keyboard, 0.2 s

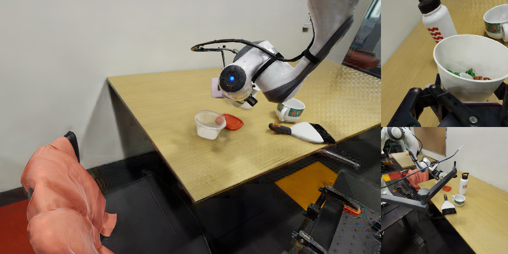R 258 369 840, 35 46 82, 74 39 -54, 76. Camera 541, 8 55 83, 99 -14 0

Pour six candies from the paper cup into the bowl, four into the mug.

> a40 f3 s3 i2 e1 j8 x1
